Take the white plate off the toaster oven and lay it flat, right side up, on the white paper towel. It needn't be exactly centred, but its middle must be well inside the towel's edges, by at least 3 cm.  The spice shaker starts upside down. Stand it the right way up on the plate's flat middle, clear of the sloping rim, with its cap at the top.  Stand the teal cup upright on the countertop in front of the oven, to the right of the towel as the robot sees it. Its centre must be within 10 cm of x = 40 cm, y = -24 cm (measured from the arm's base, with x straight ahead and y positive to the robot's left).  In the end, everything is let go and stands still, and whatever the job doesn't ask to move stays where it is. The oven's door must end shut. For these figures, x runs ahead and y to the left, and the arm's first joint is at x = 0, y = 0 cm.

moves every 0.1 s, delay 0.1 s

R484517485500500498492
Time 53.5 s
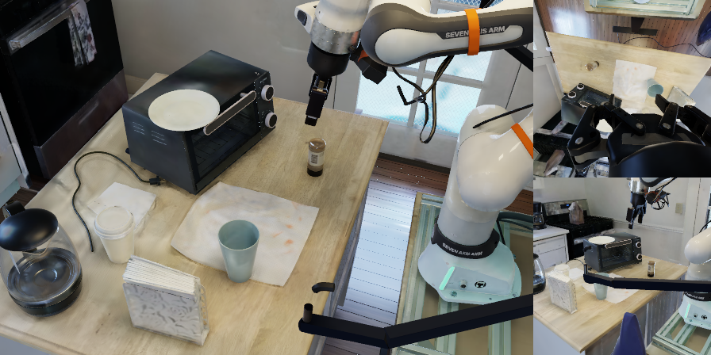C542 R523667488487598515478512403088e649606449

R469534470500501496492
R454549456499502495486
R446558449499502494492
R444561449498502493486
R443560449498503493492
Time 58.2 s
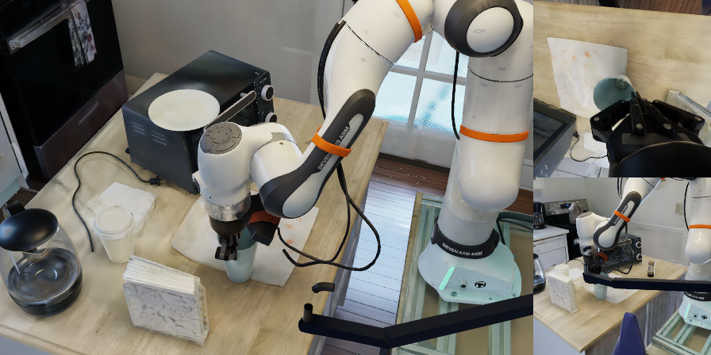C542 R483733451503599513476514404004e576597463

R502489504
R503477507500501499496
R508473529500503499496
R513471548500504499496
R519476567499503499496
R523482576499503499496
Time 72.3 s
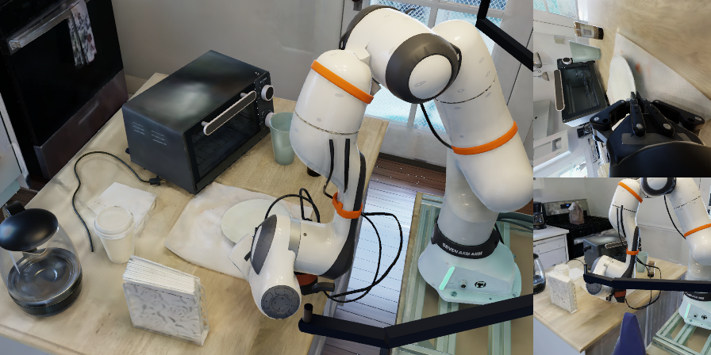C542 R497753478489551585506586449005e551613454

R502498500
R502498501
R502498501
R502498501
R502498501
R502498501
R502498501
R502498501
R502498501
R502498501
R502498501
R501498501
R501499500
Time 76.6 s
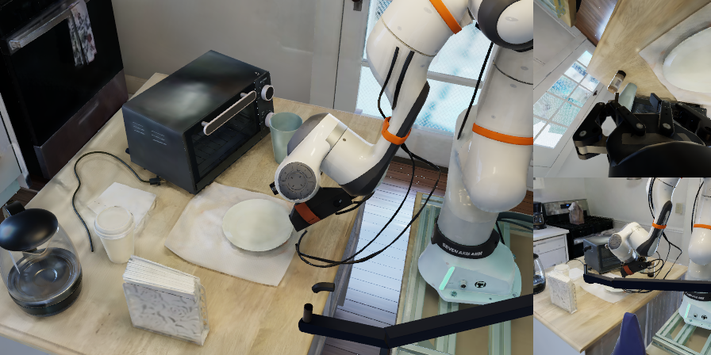C542 R523727514510563577411540479072e592593464

R525506551498526531500
R519510543499521526500
R513514537499517521500
R507514529500512515500
R504513523500508510500
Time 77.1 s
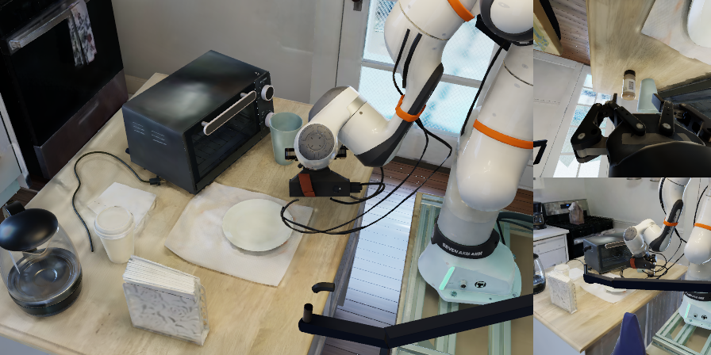C542 R532730531509570571400507506077e598592468

R500511515501505506500
R498509510501503503500
R496507507
R495505507
R495504507
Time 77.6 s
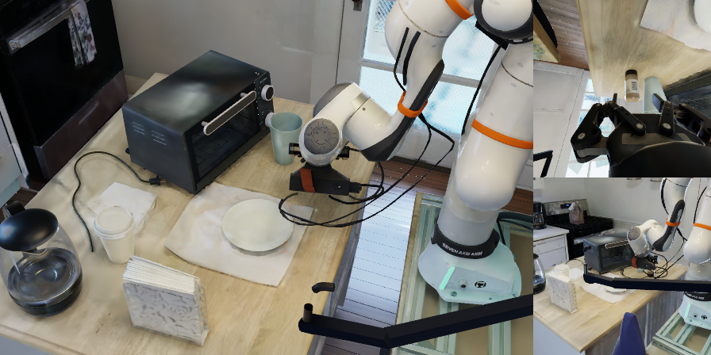C542 R534732534509571570401501511077e597592469

R495504507
R495504507
R495503506
R496502505
R498501502
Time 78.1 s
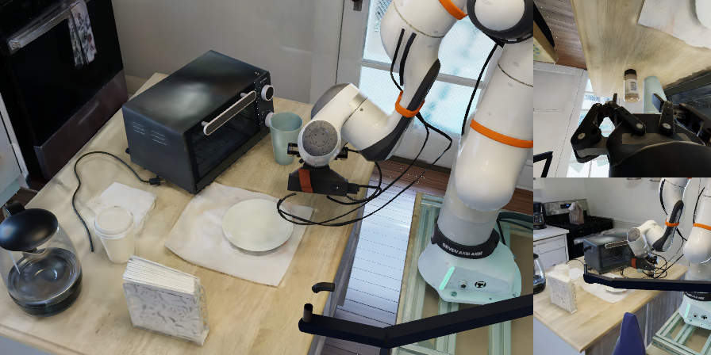C542 R533733535509571570401500512077e595593470

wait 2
R501498499
R501498499
R501498499
R501498499
R501498499
R501498499
R501498499
R501498499
R501498499
R501498499
R501498499
hold
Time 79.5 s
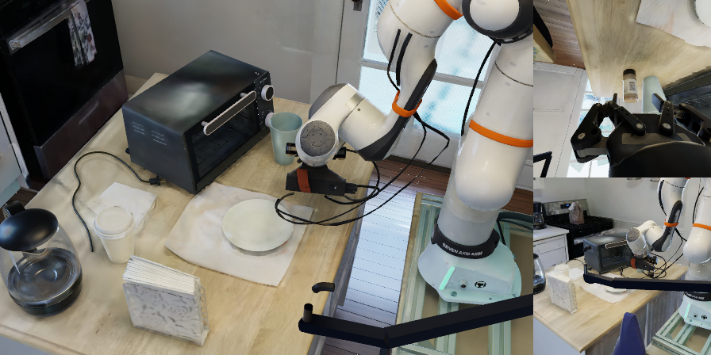C542 R532733536509570571401500512077e594593471

R502500499
R502500499
hold
hold
hold
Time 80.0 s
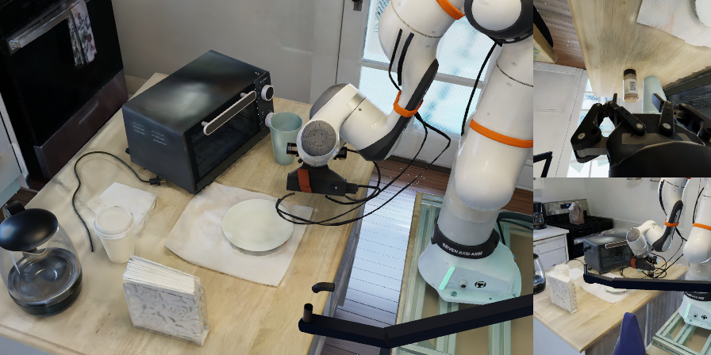C542 R533733536509570571401500512077e594593471

hold
R501511511
R502522521
R503533531
R502543535
R499543534
R496542531
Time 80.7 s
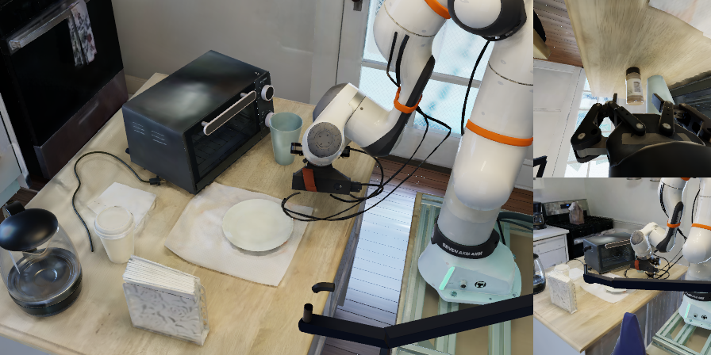C542 R536738543508569572401500510077e590594474

R494537526499502500494
R493532522499501501494
R493525516499501501491
R494519511499501501495
R494514507499502501491
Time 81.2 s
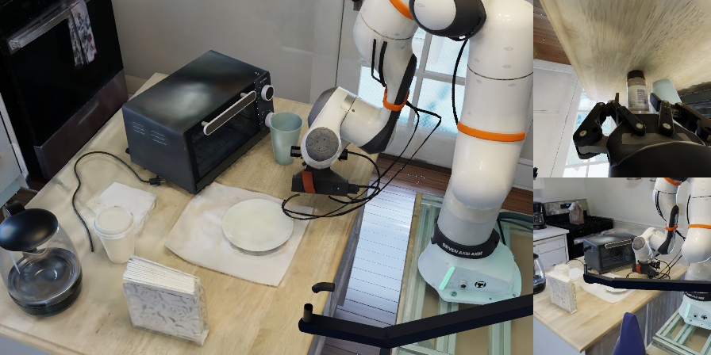C542 R536746550508569572401501510067e579598480

R494512505499502501494
R495511504499501501460
R495511503499501501460
R496510503499501501460
R498508503499501500460
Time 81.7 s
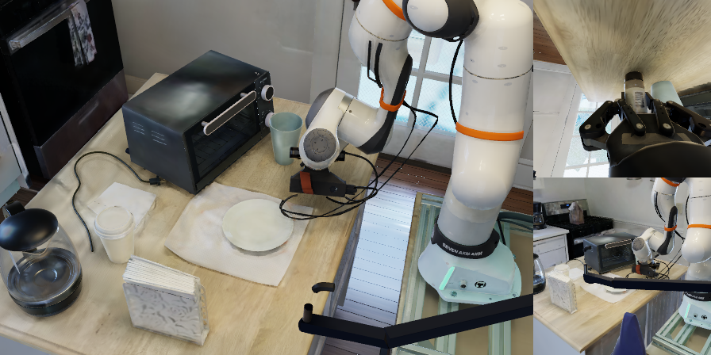C542 R535747551508569572401500511046e577599481

R499507501499501500460
R500507500499501500460
R501507499
R501507499
R501507499
R501507499
R500497496496500500490
R498486493494501500490
R493474482486501502490
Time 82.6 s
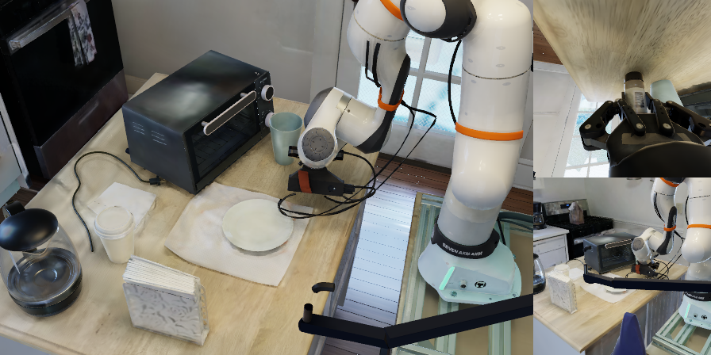C542 R534747552508570571401500512045e578599481

R488461472479501503490
R482457463472500504490
R479457456468499506490
R477469446463499507490
R476481437459499508490
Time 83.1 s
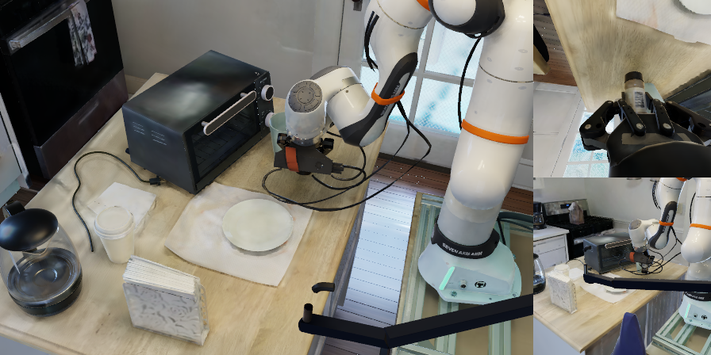C542 R526739542507588547401499517045e587595478

R472490429455499508490
R469496425453499508490
R472498433459498507490
R467498428455498508490e488502498
R461497423451498508490
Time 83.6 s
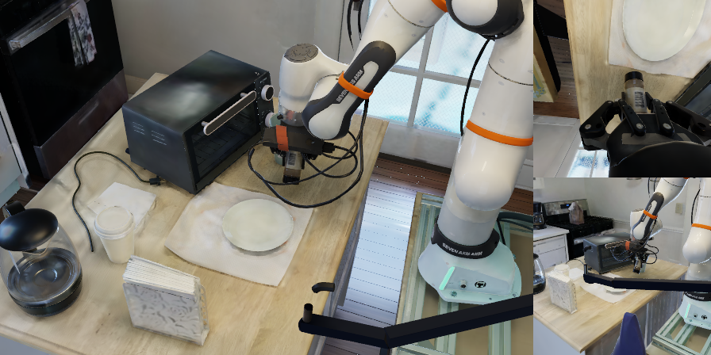C542 R518736527499600510402497521045e591594475

R455497419448498509490e464510508
R450498418446498510490e452515514
R450503425450497510490e443521518
R453507436456497509490
R463517452465497506490
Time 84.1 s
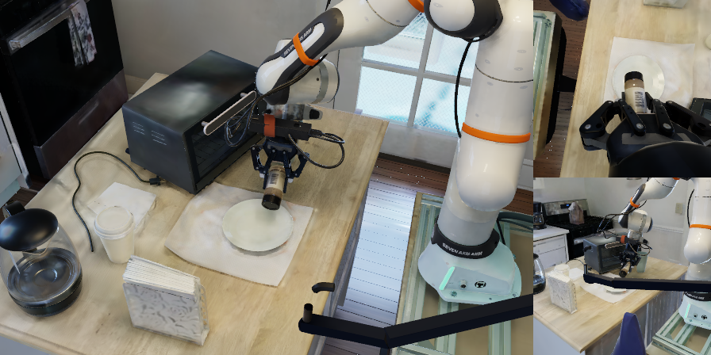C542 R505736503488588455403499524045e581597477

R470522461472498505490
R476524470478498504490
R480523475483498504490
R485518482488498503490
R488513487492498503490
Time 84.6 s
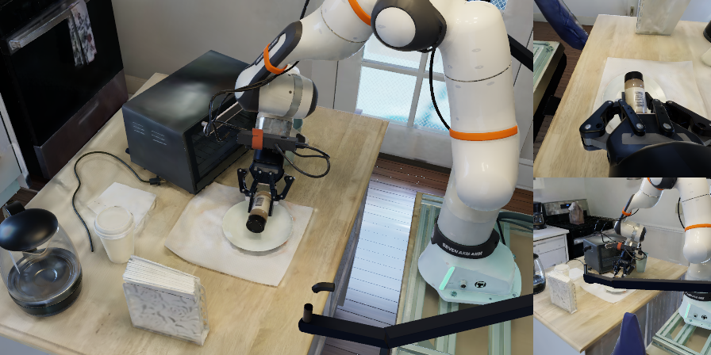C542 R497746494485573434403501524045e564606484

R492508491495499502490
R493505493496499502490
R495505495497499502490
R496507496499499503490
R496504494498499503490
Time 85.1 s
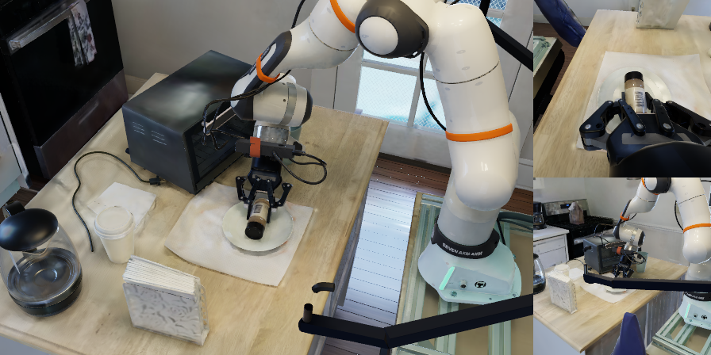C542 R496752495486573433403502523045e559610486

R496504494
R496504494
R496504494
R496504493
R496504493
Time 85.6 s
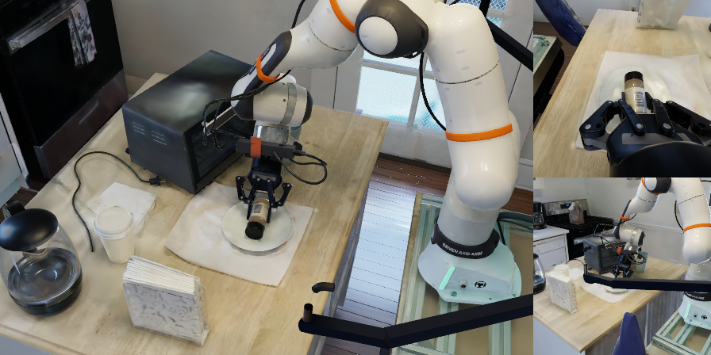C542 R496752495485572433403501522045e559610486

R496504493
R496504493
R496504493
R496503493499500501514
R496503493499500501514
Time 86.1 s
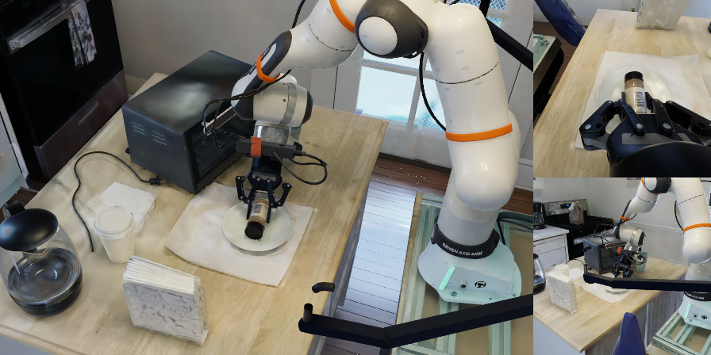C542 R496752495485572433403501522045e559610486

R496503493499500501521
R497502492498499501513
R498498495508499499500
R500494500518500497500
R502492502531500493500
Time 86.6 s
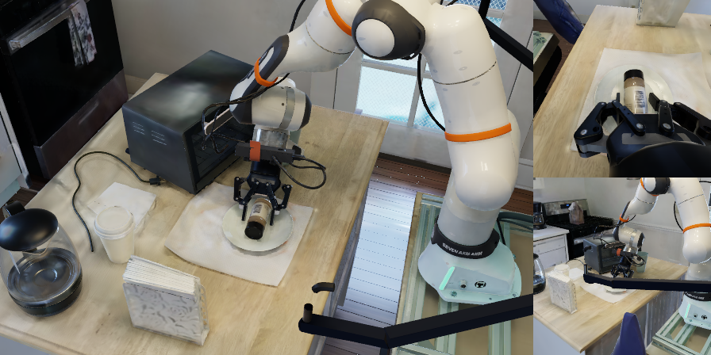C542 R495755495485575435403500522065e558611485

R508487498539500490500
R510485497545501489500
R512484496546501490500
R514484497542502491500
R514485496531502495500
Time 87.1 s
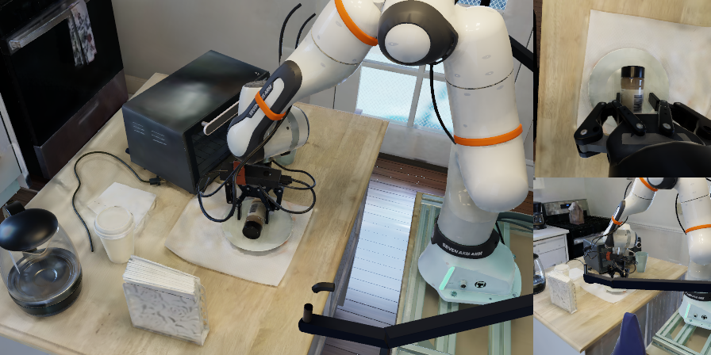C542 R493756498498598482402502520065e562605471

R514487499529503496500
R513489502522503497500
R512489503527503496500
R510491502532502495500
R509494499534502494500
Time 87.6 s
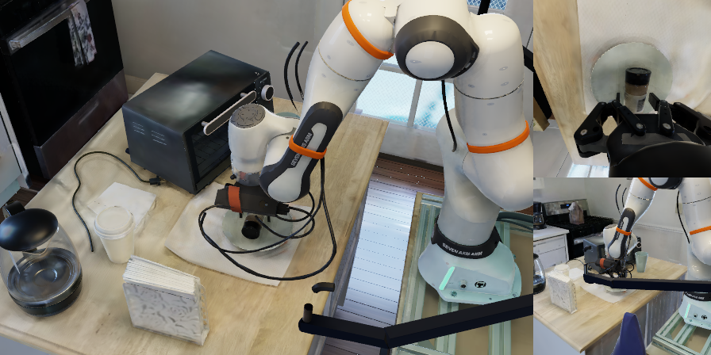C542 R495753499505598520402500520065e564604458

R508498497533502493500
R505500498528503494500
R501500503524502495500
R499497507517502497500
R499494510511502498500
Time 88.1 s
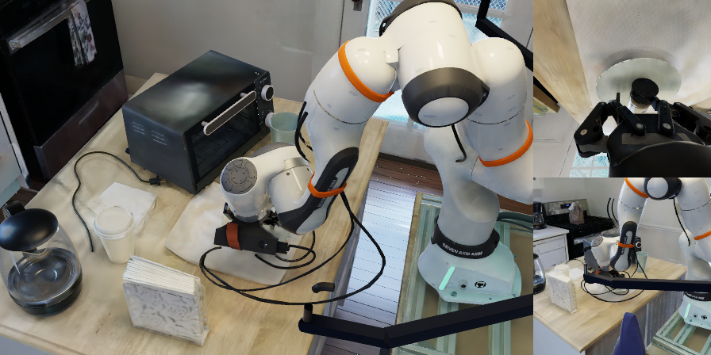C542 R497754495511586550402501520065e561609440

R500492510507502499492
R502490508504502500492
R503489506503502500460e505493507
R504490504502502500460
R503491501501502500460
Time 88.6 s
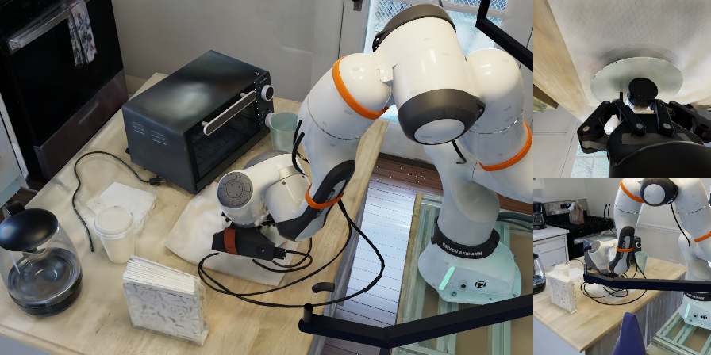C542 R496755498512582556402500521050e559612436

R503493498500501500460
R502494497499501500460
R502496497499500500460
R502498497
R502500498
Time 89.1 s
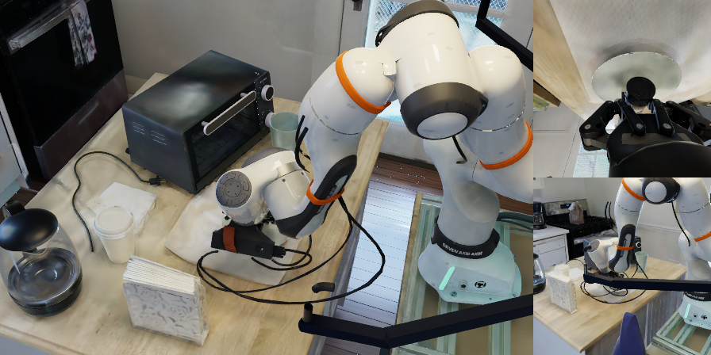C542 R496752498513581557402500522046e560611437

R503502499
R503503500
R503494499495500501490
R501485499490500502490
R499480496479502505490
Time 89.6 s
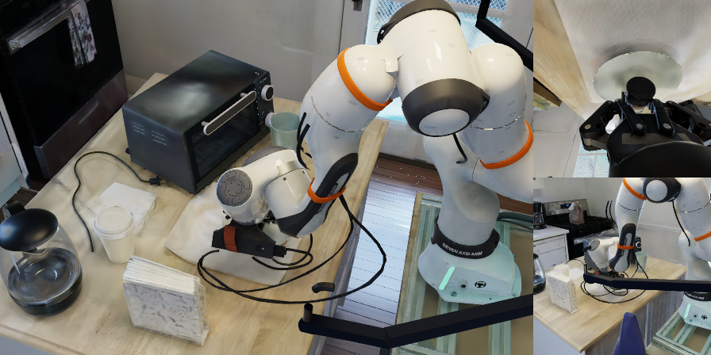C542 R497752498513582556403500523046e562609440

R499478494468503508490
R498479492458505511490
R497479490453505514490
R495479489452505517490
R494482490457504517490
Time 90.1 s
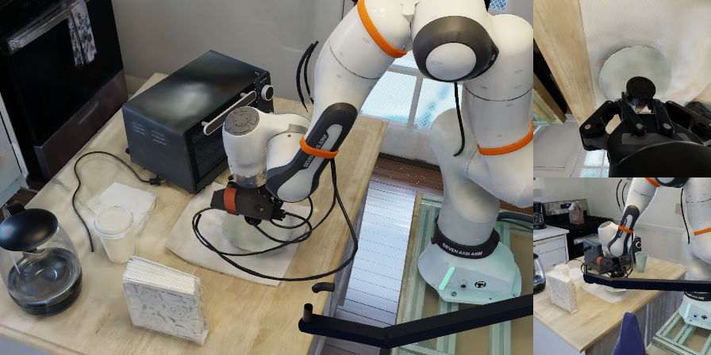C542 R497746496508598518405502531046e570600457

R494487492468502515490
R495493494468503515490
R496498493466504515490
R495501495461505517490
R491502502459506519490
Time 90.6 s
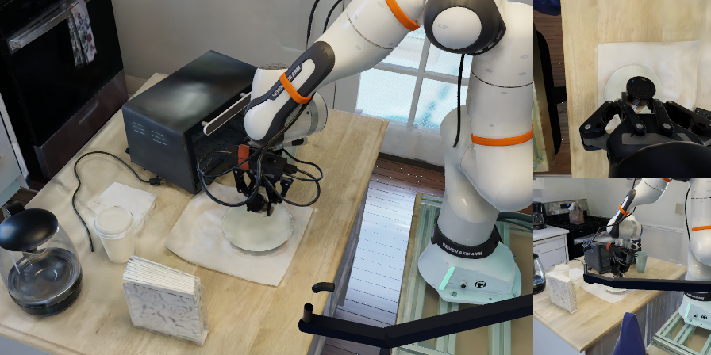C542 R497741491489595469407501536046e576597469

R488506508461506519490
R487513511463507518490
R487522512473505513490
R488530512482504508490
R488535510491502504490
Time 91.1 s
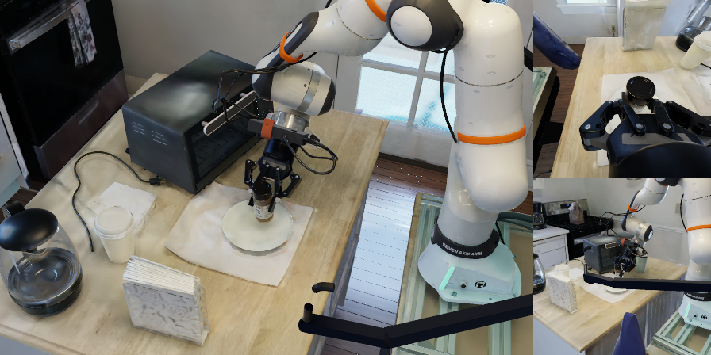C542 R497737490467563430410500543046e569602478

R489535507495501502490
R490530507
R492525509
R493520511e485513510
R494518511501503500490e488511509
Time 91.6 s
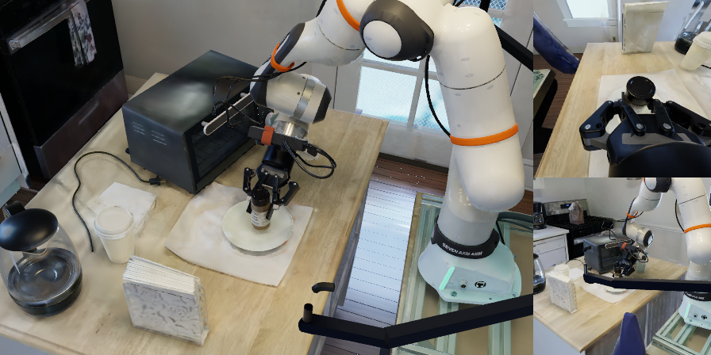C542 R496742489466557425409500542046e561607481

R495517511501503500490
R497517511502503499490
R499515507
R499511503
R499506501
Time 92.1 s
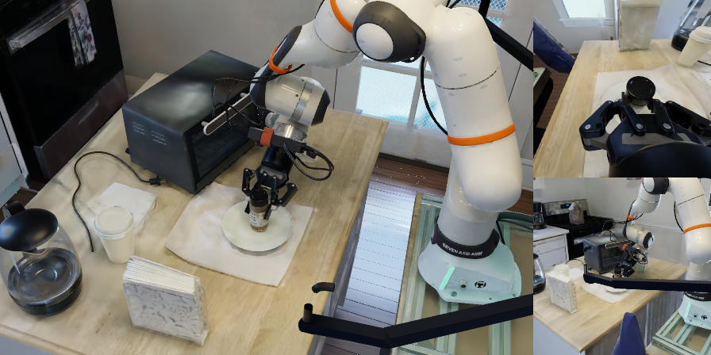C542 R495745492463556426410500544046e559609483

R500504501
R500504501
R500504501
R500504501501500499514
R500504501501500499511
R500504501501500499523
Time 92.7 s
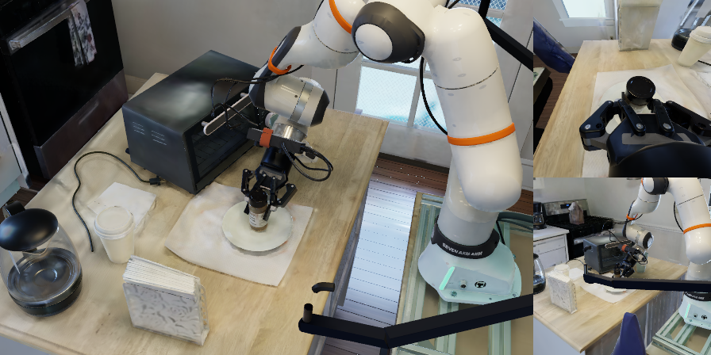C542 R494745492464557426410500544049e558610483

R501502500501500500516
R501499500500500500514
R501496500500500500506
R505488508500500501510
R509480517500500500505
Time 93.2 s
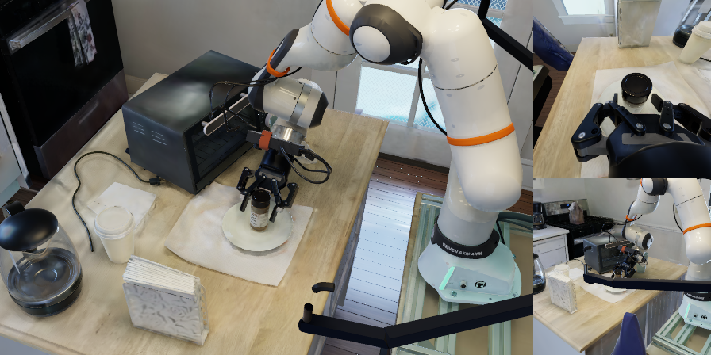C542 R494747492464558427410500544075e558610483

R514466525500500500507
R518453528
R519438526497500500508
R520429524497500500500
R516443513496500499500
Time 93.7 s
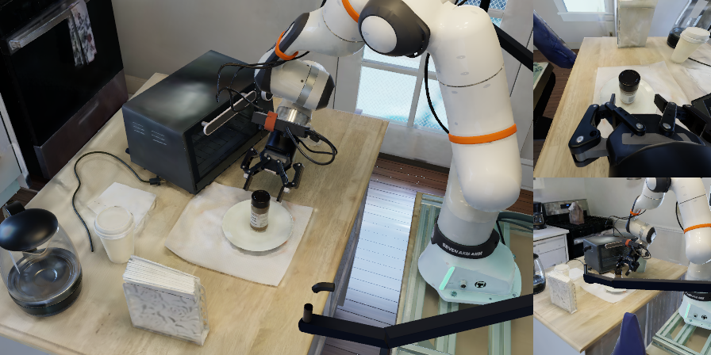C542 R498738503464559428410498544086e563607484

R512460503497500499500
R509478495496500498500
R509489490496499497500
R510494490496499497500
R510494490497499497500
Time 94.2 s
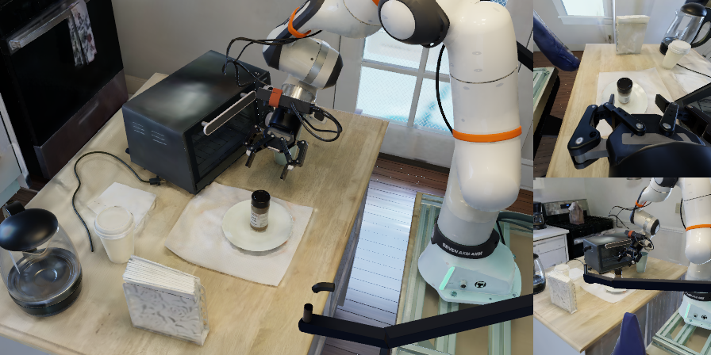C542 R499727507462559428411497545088e571603484

R508494493498500498500
R505494495
R503493497
R501495499
R501497499
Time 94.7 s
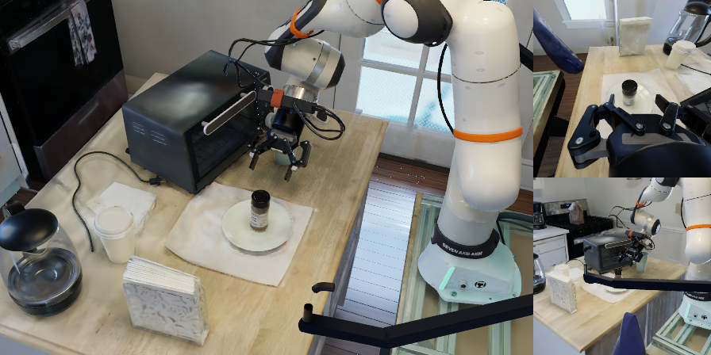C542 R501726505464558427410500545088e572602484

hold
hold
R499502501
R499502501
R499502502
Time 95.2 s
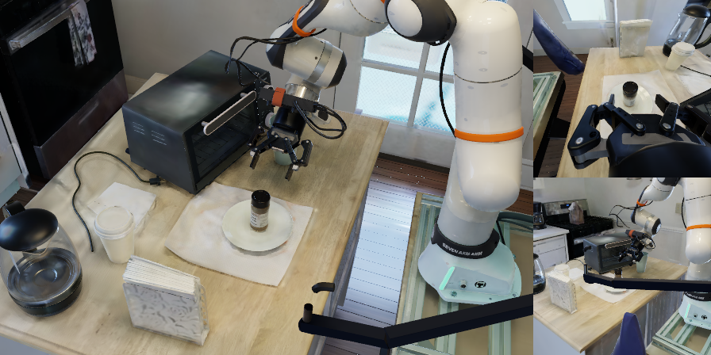C542 R501726504463557427411500545088e573601483

R499502502
R499502502
R499502502
R499502502
R499502502
R499502502
R499502502
R499502502
R499502502
R499502501
R499502501
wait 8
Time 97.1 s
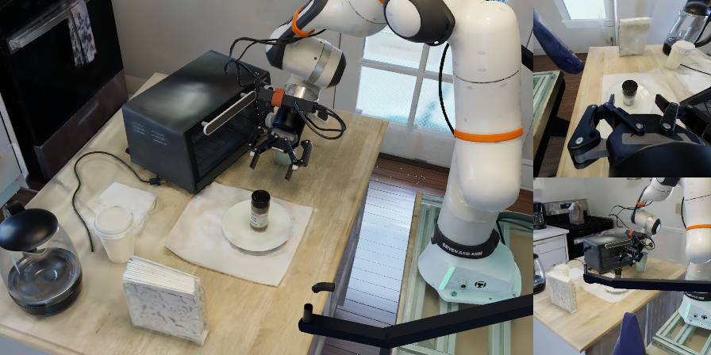C542 R501726505464558427411500545088e573602483

hold
hold
hold
hold
hold
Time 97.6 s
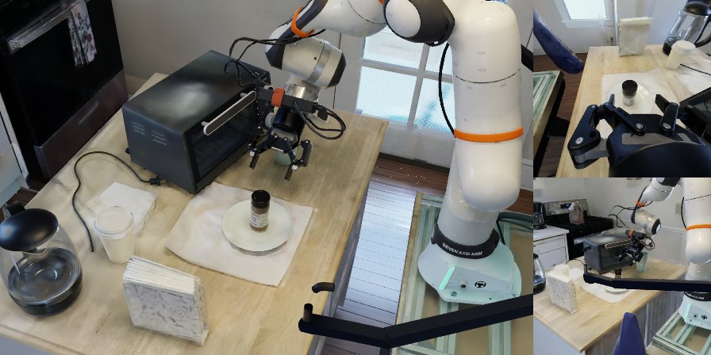C542 R501726505464558427411500545088e572602483

done
